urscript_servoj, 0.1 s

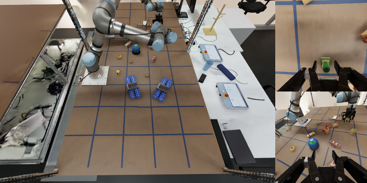R joints 82 -63 77 -70 -51 233, 581 -156 245, -35 70 -63, 93 34 -14, 56. L joints -75 -130 -87 -53 91 104, 700 426 23, 1 0 -100, -100 -1 -1, 57. Camera 434 -1131 991, -1 49 -87, 100 -1 -1
servoj([1.4303, -1.0996, 1.3429, -1.2205, -0.8948, 4.0638]) # right
rq_move(93) # right
servoj([-1.3039, -2.2654, -1.5110, -0.9275, 1.5888, 1.8216]) # left
rq_move(90) # left

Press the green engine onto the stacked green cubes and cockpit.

servoj([-1.3040, -2.2686, -1.5145, -0.9213, 1.5888, 1.8229]) # left
rq_move(89) # left
